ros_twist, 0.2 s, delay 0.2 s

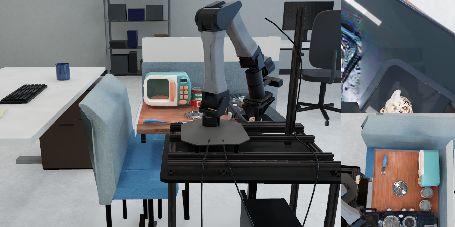R 158 -182 32, 19 -26 -95, -81 -59 0, 29. Camera -1112 144 446, 96 -1 -29, -1 -100 0

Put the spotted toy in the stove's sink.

twist: {linear: {x: 0.000, y: 0.000, z: 0.000}, angular: {x: 0.00, y: 0.00, z: 0.00}}
gripper: {position: 0.024}
